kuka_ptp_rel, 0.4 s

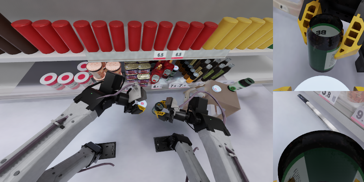R joints -21 47 32 -53 -66 -63, 189 -139 147, 46 81 -37, 85 -52 -6, 44. L joints -31 77 61 -36 54 39, 205 -47 201, -10 -88 -47, -99 5 11, 46. Camera 77 11 572, 48 -8 -87, -9 -100 4

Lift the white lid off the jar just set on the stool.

R: PTP_REL {A1 -7.24, A2 -4.85, A3 0.09, A4 12.01, A5 4.95, A6 19.02}
R: GRIP(32.9)
L: PTP_REL {A1 0.46, A2 2.90, A3 2.00, A4 3.10, A5 3.93, A6 -11.45}
L: GRIP(33.7)
